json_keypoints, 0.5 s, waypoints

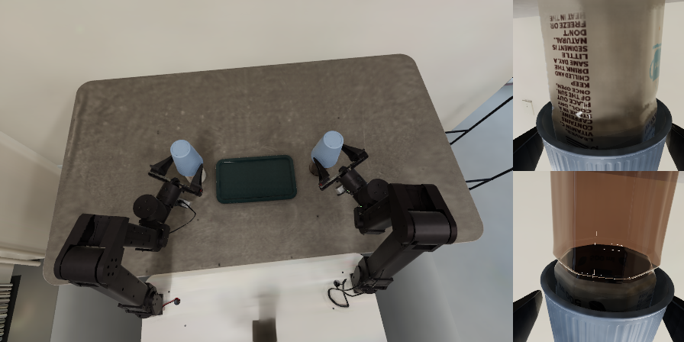R 369 -247 131, 87 49 2, -49 87 -6, 87. L 384 175 130, 88 -48 0, 48 88 2, 87. Camera 28 -10 867, 38 -2 -92, -10 -100 -1
{"right": {"points": [264.1, -306.2, 128.3, 394.6, -293.6, 134.0, 342.5, -200.8, 128.1]}, "left": {"points": [278.3, 231.6, 130.9, 409.4, 221.7, 131.4, 358.5, 127.5, 129.2]}}

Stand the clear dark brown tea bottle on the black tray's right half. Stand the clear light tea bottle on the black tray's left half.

{"right": {"points": [203.2, -338.1, 143.8, 334.1, -325.8, 143.9, 281.2, -234.4, 122.4]}, "left": {"points": [217.0, 264.3, 144.3, 348.1, 253.7, 141.9, 296.0, 161.1, 123.9]}}
